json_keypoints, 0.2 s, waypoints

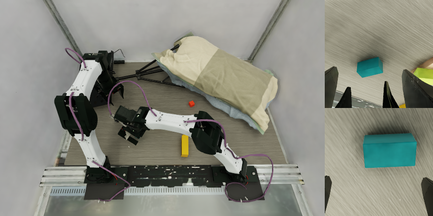R 191 155 57, 19 32 -93, 88 -48 1, 87. L 348 266 145, 0 0 -100, 63 -77 0, 62. Camera -111 12 854, 49 2 -87, -1 -100 -3
{"right": {"points": [168.3, 115.8, 168.2, 143.6, 180.2, 56.4, 237.6, 129.0, 57.4]}, "left": {"points": [348.4, 266.8, 264.7, 373.8, 234.7, 144.7, 321.8, 298.0, 144.7]}}

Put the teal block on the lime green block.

{"right": {"points": [180.9, 119.6, 170.5, 154.7, 183.3, 58.7, 249.5, 133.7, 59.4]}, "left": {"points": [348.3, 266.9, 264.8, 374.0, 234.6, 144.8, 321.7, 298.1, 144.7]}}
